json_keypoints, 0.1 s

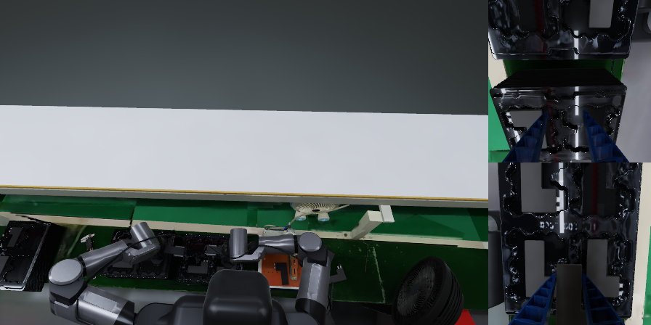R 267 54 133, 0 25 -97, 100 1 0, 31. L 258 344 160, 0 1 -100, -100 -1 0, 44. Camera 80 -49 1374, 49 3 -87, 6 -100 -1
{"right": {"points": [266.9, 23.1, 249.3, 241.2, 53.3, 133.2, 292.3, 53.7, 133.3]}, "left": {"points": [257.9, 342.8, 279.8, 226.3, 343.3, 159.7, 290.4, 343.9, 160.0]}}

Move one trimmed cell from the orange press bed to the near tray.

{"right": {"points": [265.3, 24.8, 245.2, 247.1, 55.5, 129.1, 283.8, 55.7, 129.2]}, "left": {"points": [257.9, 342.8, 279.9, 226.1, 343.3, 159.7, 290.6, 343.9, 160.0]}}
